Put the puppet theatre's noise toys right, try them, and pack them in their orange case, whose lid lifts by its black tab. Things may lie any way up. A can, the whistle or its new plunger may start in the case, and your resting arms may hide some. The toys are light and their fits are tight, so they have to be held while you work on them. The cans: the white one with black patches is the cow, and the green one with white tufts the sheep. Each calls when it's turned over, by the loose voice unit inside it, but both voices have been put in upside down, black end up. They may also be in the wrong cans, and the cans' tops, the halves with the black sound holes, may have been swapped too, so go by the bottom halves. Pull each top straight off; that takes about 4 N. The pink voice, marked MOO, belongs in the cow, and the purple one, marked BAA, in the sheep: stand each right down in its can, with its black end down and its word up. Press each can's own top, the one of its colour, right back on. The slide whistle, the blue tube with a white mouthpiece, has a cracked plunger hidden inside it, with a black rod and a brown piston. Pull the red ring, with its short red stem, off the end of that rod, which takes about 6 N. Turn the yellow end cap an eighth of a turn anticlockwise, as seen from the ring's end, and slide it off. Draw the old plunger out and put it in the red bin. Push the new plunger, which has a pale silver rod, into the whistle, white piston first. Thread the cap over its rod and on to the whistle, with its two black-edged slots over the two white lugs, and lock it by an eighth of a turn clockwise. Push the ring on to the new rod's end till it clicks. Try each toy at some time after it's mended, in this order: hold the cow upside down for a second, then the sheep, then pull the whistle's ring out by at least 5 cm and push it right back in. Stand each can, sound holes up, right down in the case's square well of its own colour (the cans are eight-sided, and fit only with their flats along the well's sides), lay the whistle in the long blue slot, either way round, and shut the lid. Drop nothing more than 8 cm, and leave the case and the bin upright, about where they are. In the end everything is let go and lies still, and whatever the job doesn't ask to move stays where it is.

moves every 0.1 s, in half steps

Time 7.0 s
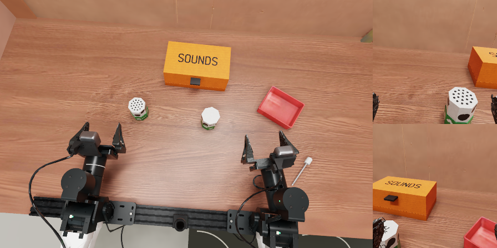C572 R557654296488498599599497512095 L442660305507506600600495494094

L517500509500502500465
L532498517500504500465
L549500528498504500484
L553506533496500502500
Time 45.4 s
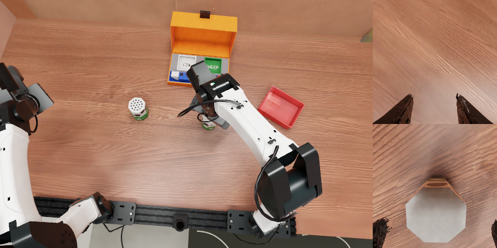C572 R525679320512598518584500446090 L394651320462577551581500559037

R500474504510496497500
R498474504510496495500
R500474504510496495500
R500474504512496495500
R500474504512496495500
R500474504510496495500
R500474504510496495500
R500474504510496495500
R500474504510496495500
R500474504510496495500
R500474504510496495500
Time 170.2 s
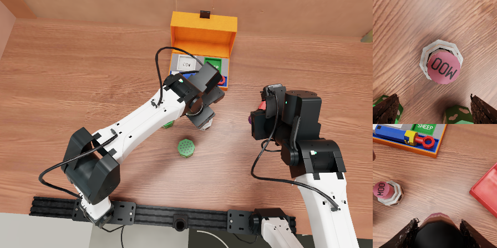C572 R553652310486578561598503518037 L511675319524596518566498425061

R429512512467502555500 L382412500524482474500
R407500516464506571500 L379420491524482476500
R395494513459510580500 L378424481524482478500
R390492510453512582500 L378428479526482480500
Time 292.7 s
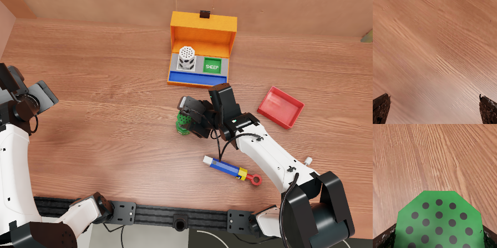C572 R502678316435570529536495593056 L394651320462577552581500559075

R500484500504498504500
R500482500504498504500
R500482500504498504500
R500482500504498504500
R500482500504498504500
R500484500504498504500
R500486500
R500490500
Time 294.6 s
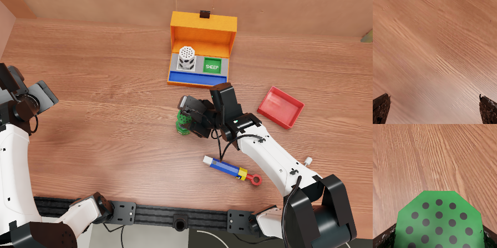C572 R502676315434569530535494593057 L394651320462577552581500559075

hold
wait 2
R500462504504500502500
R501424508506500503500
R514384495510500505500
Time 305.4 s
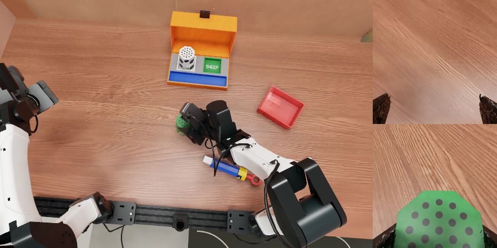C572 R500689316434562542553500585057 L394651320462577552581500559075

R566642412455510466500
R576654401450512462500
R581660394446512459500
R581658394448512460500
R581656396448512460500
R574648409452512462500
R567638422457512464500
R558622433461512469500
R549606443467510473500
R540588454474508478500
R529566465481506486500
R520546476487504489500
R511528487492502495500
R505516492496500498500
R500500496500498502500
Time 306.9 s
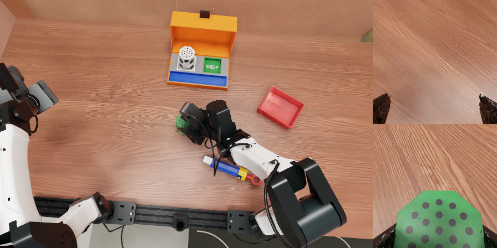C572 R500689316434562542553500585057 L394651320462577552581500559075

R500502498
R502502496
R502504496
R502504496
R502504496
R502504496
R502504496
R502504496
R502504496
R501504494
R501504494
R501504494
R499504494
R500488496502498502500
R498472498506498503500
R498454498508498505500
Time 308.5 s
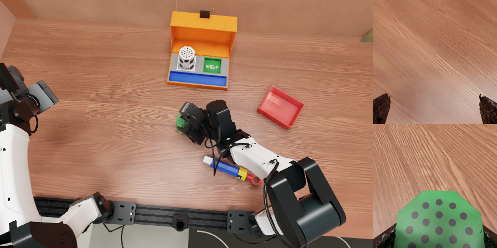C572 R500689317434562542553499585057 L394651320462577552581500559075

R496436500510498505500
R496420500510498505500
R494410505510498505500
R519434488508498505500
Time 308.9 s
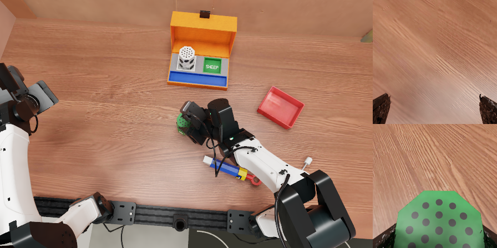C572 R501684315434563541553500585057 L394651320462577552581500559075

R543462468504498504500
R572484447500498500500
R590500434496498498500
R590494434498496500500
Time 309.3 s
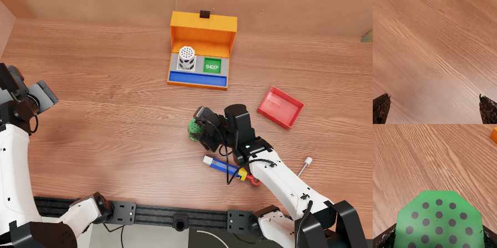C572 R511681309435564541555502583057 L394651320462577552581500559075

R587486436502492502500
R571486443504490502500
R558488449506488501500
R529490465506488503500
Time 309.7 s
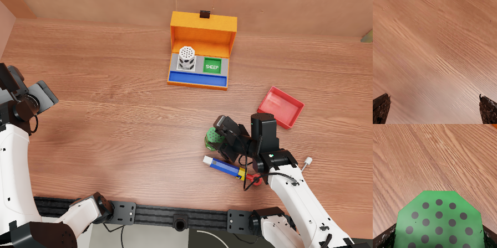C572 R526680300437566540557504582057 L394651320462577552581500559075

R510492477508488503500
R497482492510490503500
R498474500510494503500
R498476502508496503500
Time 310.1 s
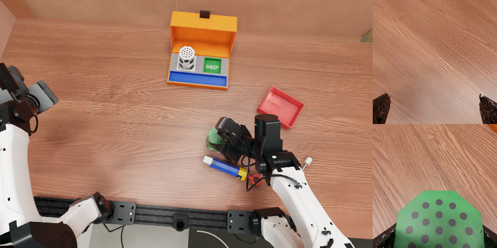C572 R526679300435565540554502584057 L394651320462577552581500559075

R498478502506496503500
R498478500506496503500
R498478500506496503500
R498478502506496503500
R498478502508496503500
R498478502508496503500
R500478502506496503500
R500478502506496503500
R498478502506496503500
R498478504508498503500
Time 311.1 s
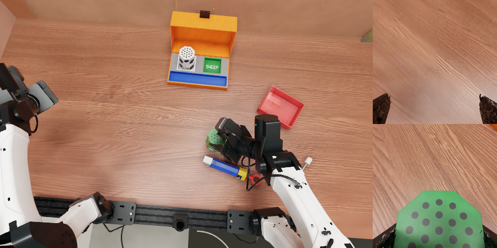C572 R526679299435565540553502585057 L394651320462577552581500559075

R498476504508498503500
R500478504506498503500
R500450528524492504500
R501422554545488504500
R501380584570482500500
R501358596584478493500
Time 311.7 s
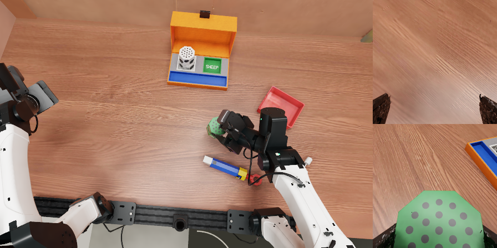C572 R526668309433554551550481585057 L394651320462577552581500559075

R504344594593478486500
R508340588597480479500
R513334573598482475500
R514332565600486471500
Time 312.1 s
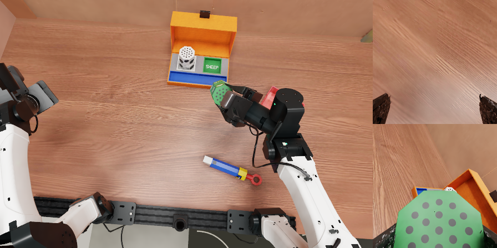C572 R527643324431528567539437566057 L394651320462577552581500559075

R517326551601490467500
R518322541601492465500
R520320526603498461500
R522320516605502459500
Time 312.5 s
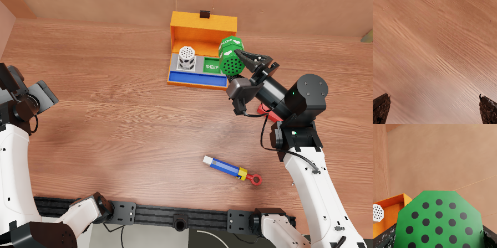C572 R529619332430502572527408529057 L394651320462577552581500559075

R522322500607506458500
R523326490607512458500
R524336476605516459500
R523340466603520459500
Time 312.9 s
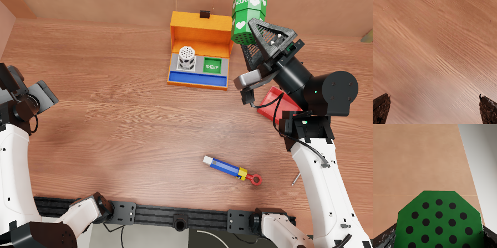C572 R530591331429474565508405472057 L394651320462577552581500559075

R524348456603526461500
R521354448603528463500
R521366438603532465500
R520374434603534467500
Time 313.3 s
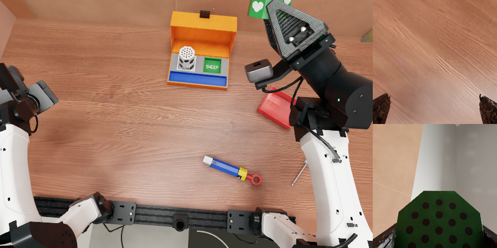C572 R532565321427452548485442420057 L394651320462577552581500559075

R520388428600536471500
R518398426598538473500
R517420440579534481500
R516438452563530488500
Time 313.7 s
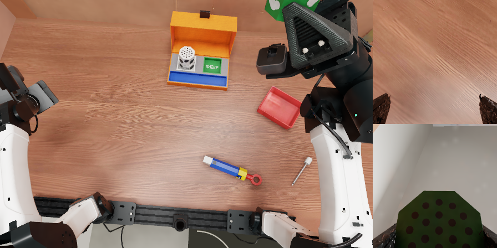C572 R532551309423444531469490406057 L394651320462577552581500559075

R516460475538522497500
R515472491522516502500
R516478499511510509500
R516476499505508514500
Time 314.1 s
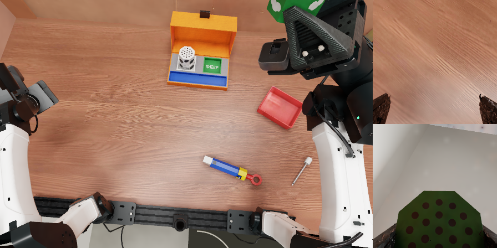C572 R532550308423444529465500406057 L394651320462577552581500559075

R516474497503506514500
R516474495505506514500
R516474495505506514500
R516474495505506514500
R516474497505506514500
R516474497503506514500
R514476495505506512500
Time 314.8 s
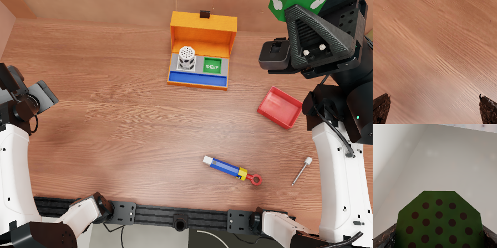C572 R533549308423443529465499406057 L394651320462577552581500559075

R514478495505506512500
R512478495503506512500
R512480495503506510500
R512480495505506510500
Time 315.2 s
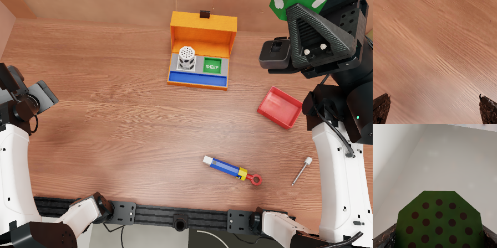C572 R533549308424442529464499407057 L394651320462577552581500559075

R511480493505506510500
R512480495505506510500
R512480495503506510500
R512480495503506510500
R511480493505506510500
R511480493505506510500
R511480493505506510500
R512482495503506510500
R510482495503506510500
R510482495505506510500
R509480493505506508500
R512482495503506508500
R516490517487502513500
R517500539472498519500
R527520576444490529500
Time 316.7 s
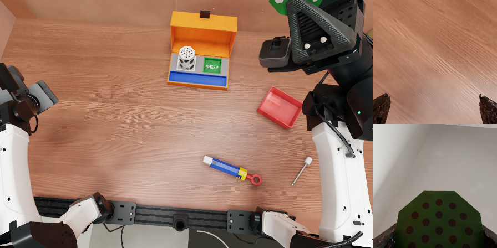C572 R534550312425443534466489407056 L394651320462577552581500559075

R531540606423486537500
R537564627408484544500
R537574627404486547500
R536584615406488550500
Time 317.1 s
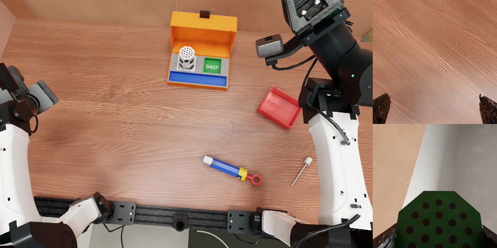C572 R537563333430455556480437425056 L394651320462577552581500559075

R538592609406490552500
R537604601404494555500
R537616597403498557500
R535624583405502557500
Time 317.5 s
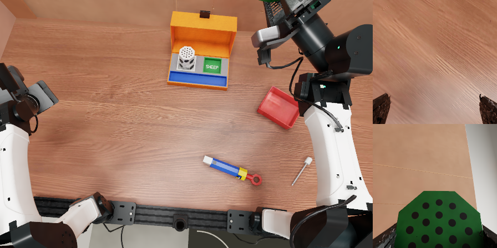C572 R541583350437475573503405470056 L394651320462577552581500559075

R535632573405504557500
R532642561405508557500
R531650551405512557500
R529654538404516555500
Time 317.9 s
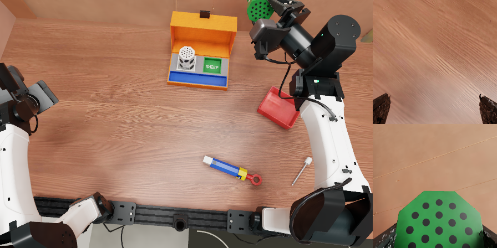C572 R544604359441498581526405517056 L394651320462577552581500559075

R526658526404518555500
R523660508404522555500
R522660496404526553500
R520658480402530551500
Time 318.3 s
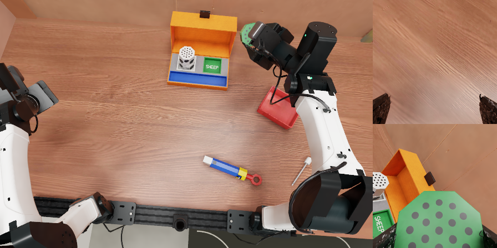C572 R547634361447533578555443561056 L394651320462577552581500559075

R517654470404534549500
R513648461410536544500
R506646455413536540500
R488634481440526529500
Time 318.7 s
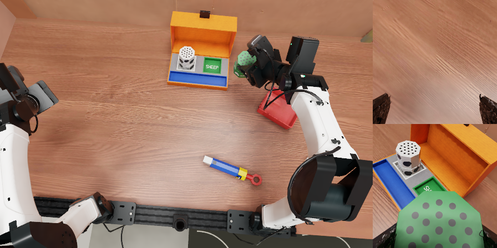C572 R549655356450557565572485568056 L394651320462577552581500559075

R469620511468516519500
R460584530485508511500
R454554530489502507500
R470524519494500505500
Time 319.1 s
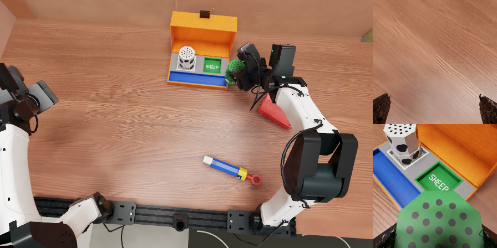C572 R544674359451563560577499564056 L394651320462577552581500559075

R485496515
R493476513506500503500
R493474511506500503500
R493476509506498503500
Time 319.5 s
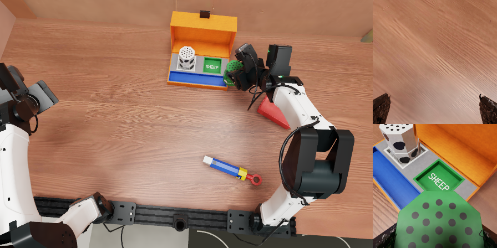C572 R544675360452564560578499563057 L394651320462577552581500559075

R493476509504498504500
R493476509504498504500
R493478507504498504500
R492482505504498504500
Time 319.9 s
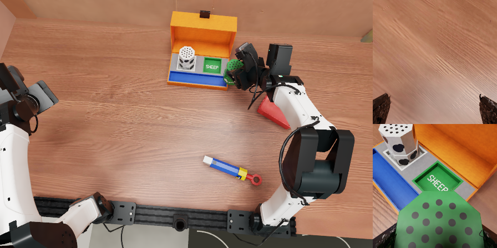C572 R544674361452563561578499563057 L394651320462577552581500559075

R492482505504498504500
R492482505
R492484503
R492484503
R492484503
R492486501
R492486501
R492486501
R492486501
R492486501
R492486501
R492486501
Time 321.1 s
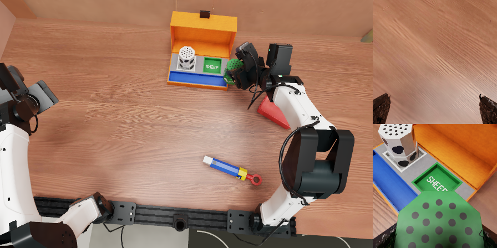C572 R544674361452563561578499562057 L394651320462577552581500559075

R494486501
R494488501
R498488502
R498488502
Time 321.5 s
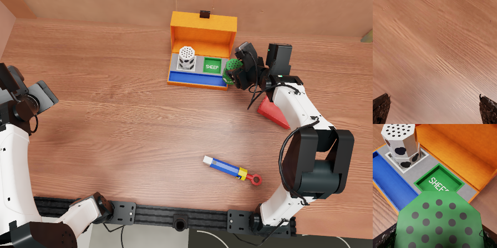C572 R543673361451562561578500563057 L394651320462577552581500559075

R498488502
R498488502
R498488502
R500490502
R500492500
R500494500
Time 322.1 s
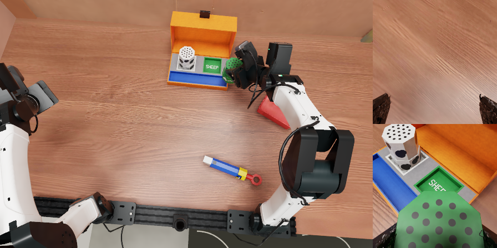C572 R543672362451562561577499563057 L394651320462577552581500559075

R502496500
R500496500
R502496498
R502496498
R502496498
R502496498
R502496498
R502496498
hold
R502496498
R500498498
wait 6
R500504498
R500504498
R500504498
R500506498
R500506498
R500504498
R500506498
R500506498
R500506498
R487508515
R475512532
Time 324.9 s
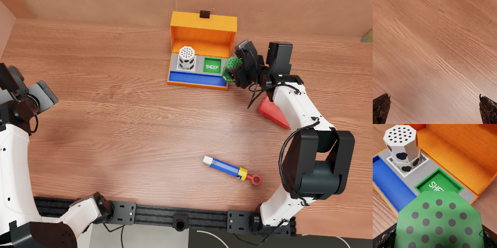C572 R542671362450561562577499564057 L394651320462577552581500559075

R461516554502500500500
R456528568
R458546568496504500500
R462550568496508498500
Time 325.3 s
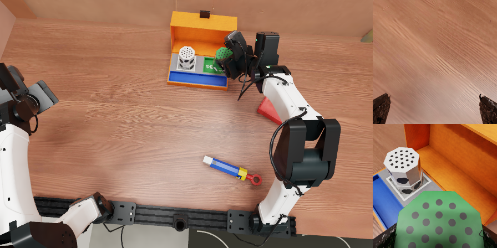C572 R533670371448558563575497566056 L394651320462577552581500559075

R471550561496508498500
R479550552496508498500
R488554541496508498500
R491556535494506497500
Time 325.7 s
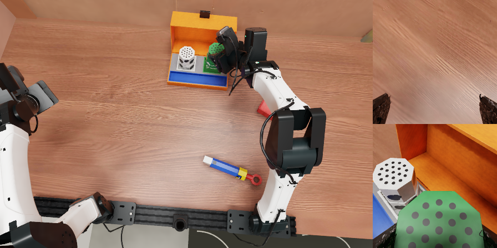C572 R528674378448557564576497565057 L394651320462577552581500559075

R496550524494506497500
R502540518494506497500
R505534514496504496500
R505532514496504496500
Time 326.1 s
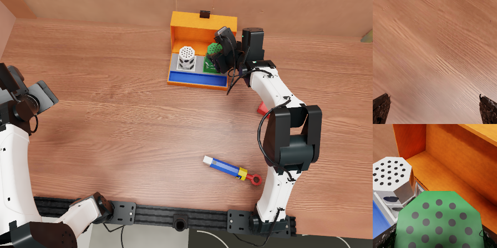C572 R528675379448557564576497564057 L394651320462577552581500559075

R505532514496504496500
R505534514496504496500
R505534512496504496500
R505534512496504496500
R505534512496504496500
R505534512496504496500
R505534512496504496500
R505530510496504496500
R503520506
